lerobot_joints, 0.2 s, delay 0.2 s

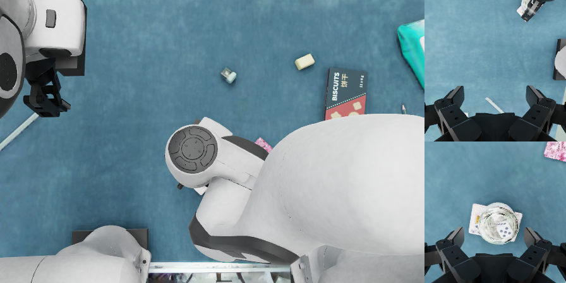R joints 12 7 42 -163 -11 167 53, 186 52 47, -3 1 -100, -55 -83 1, 85. L joints 1 -41 0 -154 -1 112 46, 323 252 315, -2 -1 -100, -100 0 2, 85. Camera 129 32 868, 16 -2 -99, -2 -100 2
{"right_j1.pos": 12.2, "right_j2.pos": 6.8, "right_j3.pos": 41.5, "right_j4.pos": -163.3, "right_j5.pos": -10.9, "right_j6.pos": 167.5, "right_j7.pos": 52.7, "right_grip.pos": 100, "left_j1.pos": 0.7, "left_j2.pos": -41.4, "left_j3.pos": 0.0, "left_j4.pos": -154.1, "left_j5.pos": -0.6, "left_j6.pos": 111.6, "left_j7.pos": 46.1, "left_grip.pos": 100}

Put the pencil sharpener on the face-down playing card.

{"right_j1.pos": 2.5, "right_j2.pos": -2.8, "right_j3.pos": 44.0, "right_j4.pos": -160.5, "right_j5.pos": 4.9, "right_j6.pos": 158.4, "right_j7.pos": 53.4, "right_grip.pos": 100, "left_j1.pos": 0.7, "left_j2.pos": -41.4, "left_j3.pos": 0.0, "left_j4.pos": -154.1, "left_j5.pos": -0.6, "left_j6.pos": 111.6, "left_j7.pos": 46.1, "left_grip.pos": 100}
